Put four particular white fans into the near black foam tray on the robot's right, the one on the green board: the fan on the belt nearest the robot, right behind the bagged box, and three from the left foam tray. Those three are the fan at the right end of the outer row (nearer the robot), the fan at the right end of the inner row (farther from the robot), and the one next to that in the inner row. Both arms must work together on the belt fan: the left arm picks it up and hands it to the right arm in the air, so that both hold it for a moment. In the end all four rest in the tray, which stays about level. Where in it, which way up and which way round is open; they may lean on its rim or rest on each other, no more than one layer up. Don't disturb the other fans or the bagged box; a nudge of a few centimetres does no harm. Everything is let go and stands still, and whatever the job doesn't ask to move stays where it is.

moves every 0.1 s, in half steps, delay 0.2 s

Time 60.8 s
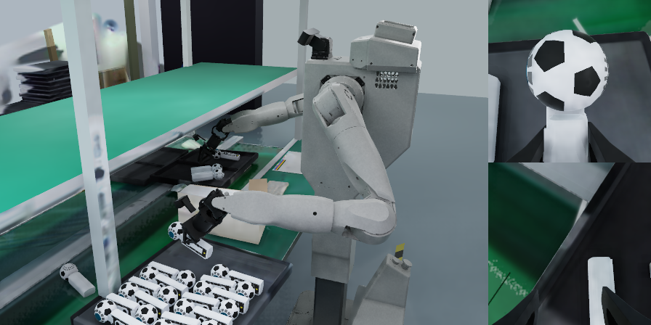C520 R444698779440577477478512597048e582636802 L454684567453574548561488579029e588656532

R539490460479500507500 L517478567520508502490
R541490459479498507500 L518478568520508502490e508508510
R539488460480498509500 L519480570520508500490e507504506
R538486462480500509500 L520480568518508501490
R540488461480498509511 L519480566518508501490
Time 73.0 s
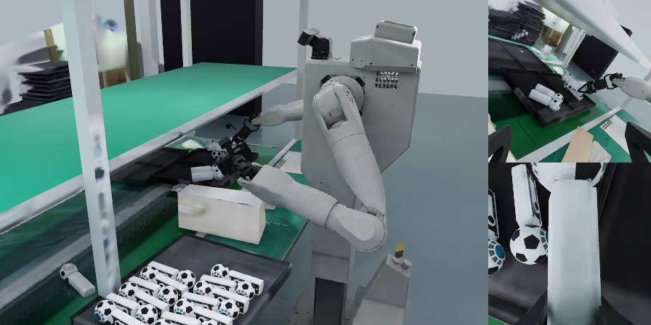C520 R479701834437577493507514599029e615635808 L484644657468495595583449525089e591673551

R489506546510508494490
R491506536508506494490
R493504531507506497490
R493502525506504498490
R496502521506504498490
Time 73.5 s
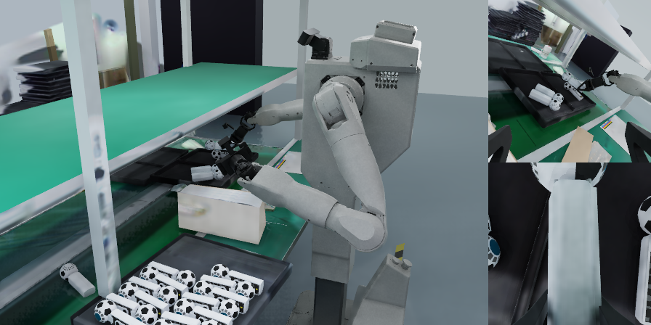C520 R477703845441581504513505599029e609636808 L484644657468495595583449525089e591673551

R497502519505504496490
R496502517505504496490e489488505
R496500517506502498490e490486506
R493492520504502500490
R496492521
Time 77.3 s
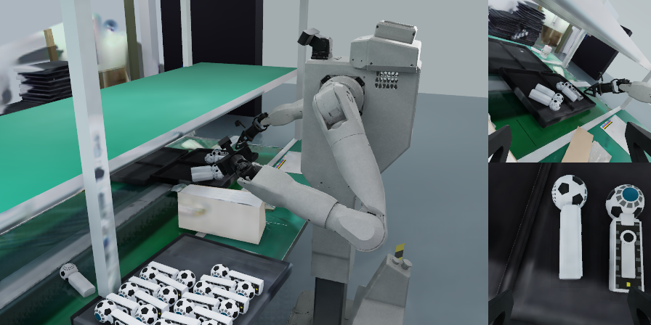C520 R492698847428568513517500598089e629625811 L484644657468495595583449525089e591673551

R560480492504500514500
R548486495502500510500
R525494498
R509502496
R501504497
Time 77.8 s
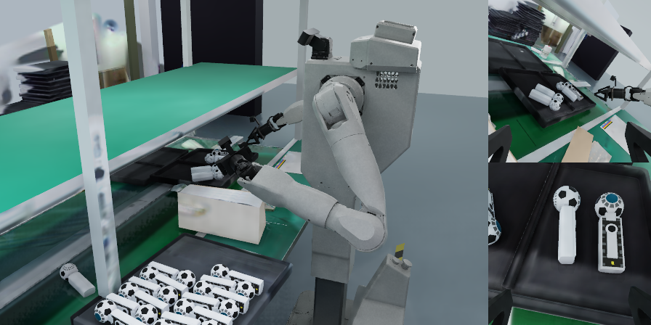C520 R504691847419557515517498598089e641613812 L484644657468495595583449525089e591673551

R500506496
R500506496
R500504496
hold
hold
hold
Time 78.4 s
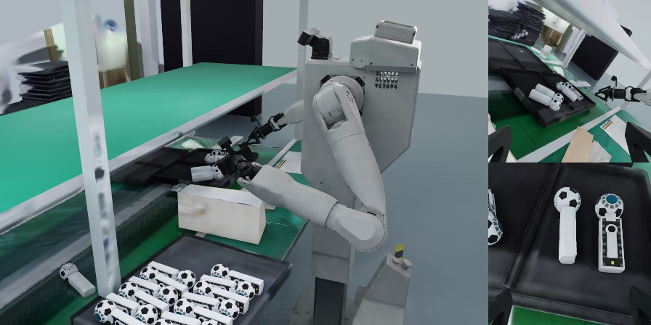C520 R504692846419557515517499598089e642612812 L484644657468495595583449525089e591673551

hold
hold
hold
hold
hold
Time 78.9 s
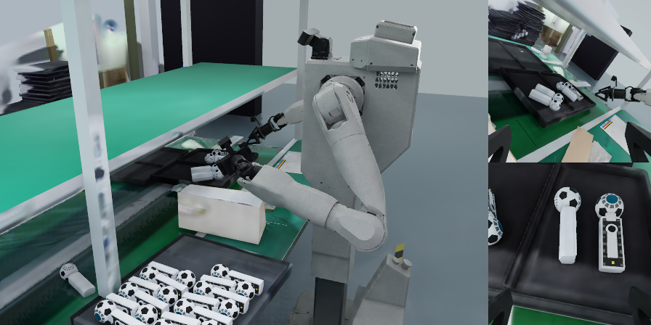C520 R504692846419557515518499598089e642612812 L484644657468495595583449525089e591673551

hold
hold
hold
hold
hold
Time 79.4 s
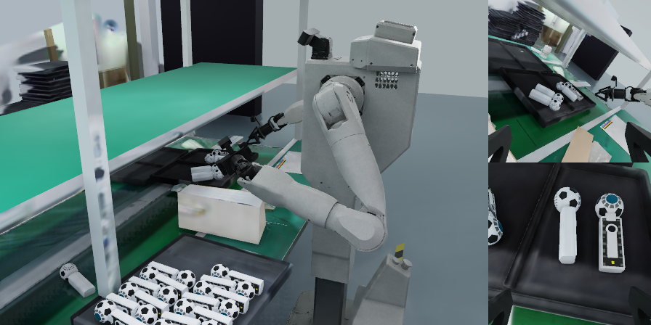C520 R504692846419557515518499598089e642612812 L484644657468495595583449525089e591673551

hold
hold
hold
hold
hold
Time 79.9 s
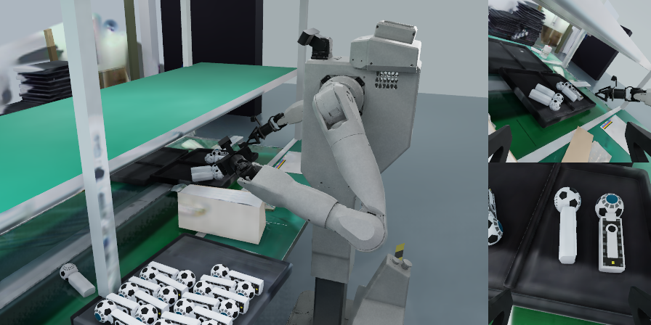C520 R504692846419557515518499598089e642612812 L484644657468495595583449525089e591673551

done
